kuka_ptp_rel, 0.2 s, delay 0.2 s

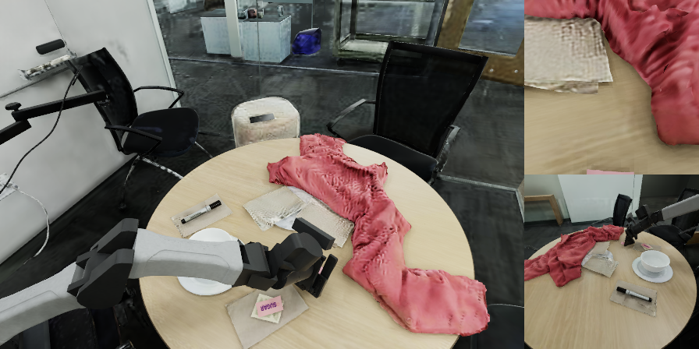R joints -21 162 133 -12 -25 -21, 641 -183 12, 79 16 -60, 20 -98 0, 63. Camera 345 -495 689, 38 68 -63, 84 -54 -8

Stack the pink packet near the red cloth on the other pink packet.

PTP_REL {A1 0.00, A2 -0.01, A3 -0.01, A4 0.05, A5 0.01, A6 0.00}
GRIP(62.5)
